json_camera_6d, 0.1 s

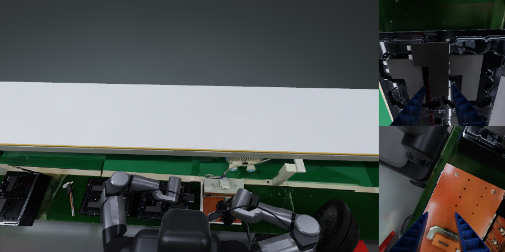R 171 506 1092, -23 57 79, -38 -80 46, 42. L -87 457 1196, 1 49 87, -7 87 -48, 44. Camera 1374, -1 -49 -87
{"right": {"position": [0.171, 0.506, 1.092], "rotation": [-0.898, 0.191, -0.396, -0.376, -0.802, 0.465], "gripper": 0.042}, "left": {"position": [-0.087, 0.457, 1.196], "rotation": [0.997, 0.057, -0.043, -0.071, 0.873, -0.483], "gripper": 0.044}}

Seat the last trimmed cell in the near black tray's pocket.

{"right": {"position": [0.171, 0.506, 1.092], "rotation": [-0.898, 0.191, -0.396, -0.375, -0.802, 0.465], "gripper": 0.044}, "left": {"position": [-0.088, 0.463, 1.205], "rotation": [0.998, 0.057, -0.041, -0.070, 0.870, -0.487], "gripper": 0.044}}
